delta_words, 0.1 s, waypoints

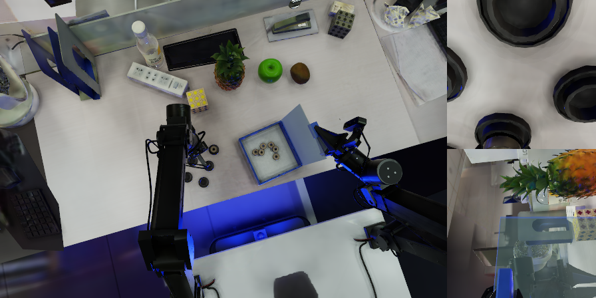R 253 707 145, -76 -5 64, -11 99 -5, 8. L -78 857 132, 15 99 8, -57 2 82, 21. Camera 882, 1 99 13, 100 -1 0

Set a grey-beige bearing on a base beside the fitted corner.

R left 1 down 2 near 1 ccw 1 tipright 1 close 8 L down 3 tipaway 0 close 9
